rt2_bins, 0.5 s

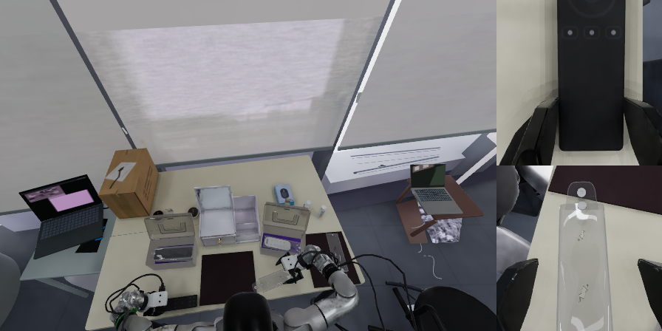R 209 -145 76, -18 70 -69, 97 25 -1, 72. L 138 347 14, 2 -41 -91, -100 -5 0, 45. Camera -46 6 1071, 65 -4 -76, -7 -100 0

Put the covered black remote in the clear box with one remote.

0 126 134 120 128 127 129 23 128 128 128 128 128 128 165
